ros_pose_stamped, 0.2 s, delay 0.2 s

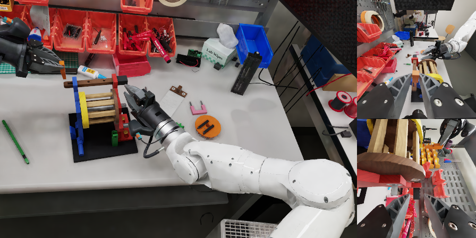R 581 11 178, 73 69 0, 0 0 100, 30. L 564 197 263, 22 -83 -51, -96 -26 0, 14. Camera -15 -8 858, 60 -15 -79, 0 -98 18
right_pose: {position: {x: 0.5809, y: 0.0108, z: 0.1782}, orientation: {x: 0.282, y: 0.649, z: 0.649, w: 0.280}}
right_gripper: {position: 0.0296}
left_pose: {position: {x: 0.5645, y: 0.1972, z: 0.2626}, orientation: {x: 0.691, y: -0.527, z: 0.392, w: 0.301}}
left_gripper: {position: 0.0136}

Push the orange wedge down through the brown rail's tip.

right_pose: {position: {x: 0.5810, y: 0.0108, z: 0.1782}, orientation: {x: 0.282, y: 0.649, z: 0.649, w: 0.280}}
right_gripper: {position: 0.0297}
left_pose: {position: {x: 0.5732, y: 0.1905, z: 0.2550}, orientation: {x: 0.694, y: -0.520, z: 0.396, w: 0.302}}
left_gripper: {position: 0.0000}
